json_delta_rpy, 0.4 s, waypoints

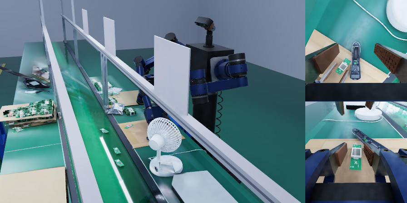R 337 132 31, 0 84 -54, 100 0 1, 38. L 338 227 72, -14 21 -97, 83 56 0, 74. Camera 941 1675 846, -32 -88 -34, -94 34 0

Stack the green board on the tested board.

{"right": {"position": {"x": 0.3, "y": 0.0, "z": -4.6}, "rotation": {"roll": 0.0, "pitch": 0.1, "yaw": -0.1}, "grip": 0.52}, "left": {"position": {"x": 0.0, "y": -0.1, "z": -0.1}, "grip": 1.00}}
